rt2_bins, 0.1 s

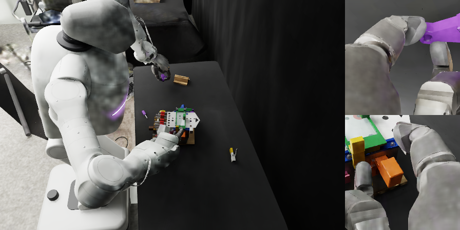R 367 -101 175, 48 88 -4, 54 -26 80, 37, tips -48 -72 198, -45 -118 199, -24 -78 97, -5 -82 91, 16 -87 80. L 346 399 68, -1 -5 -100, 97 23 -2, 12, tips -42 84 193, -42 104 193, -25 77 99, -5 79 94, 14 83 85. Camera 259 -829 1058, 8 68 -73, 99 -12 0

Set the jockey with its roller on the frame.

0 127 130 132 133 132 130 146 128 128 128 128 128 128 128 128 128 128 128 128 128 128 128 129 125 130 127 132 133 255 128 128 128 128 128 128 128 128 128 128 128 128 128 128 128
